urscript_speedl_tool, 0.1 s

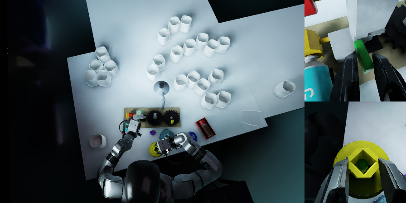R 23 1044 94, -72 64 -25, -34 -2 94, 34. L -89 1111 252, 29 57 77, 94 -2 -35, 18. Camera 1150, 0 94 33, 100 0 0

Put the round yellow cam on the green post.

speedl(in_tool([-0.013, 0.000, 0.011, 0.00, 0.00, 0.00]), a=5) # right
rq_move(255) # right
speedl(in_tool([0.002, 0.003, 0.000, 0.00, 0.00, 0.00]), a=5) # left
rq_move(211) # left
